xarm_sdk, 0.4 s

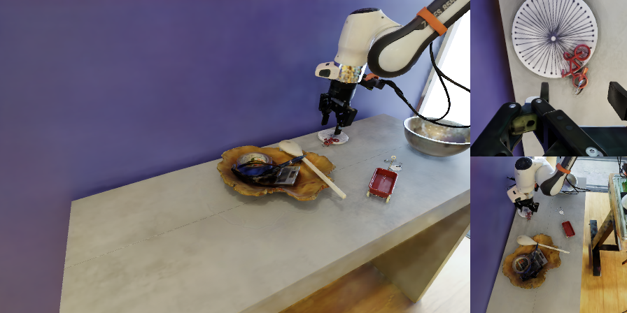R 638 110 63, 10 1 -99, -99 14 -10, 63. Camera 136 757 436, 74 -41 -54, -50 -87 -2
arm.set_servo_cartesian([638.3, 109.8, 63.0, -174.3, 1.2, -97.7])
arm.set_gripper_position(612)

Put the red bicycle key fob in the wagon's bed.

arm.set_servo_cartesian([637.2, 109.4, 31.6, -174.4, 0.7, -97.3])
arm.set_gripper_position(611)
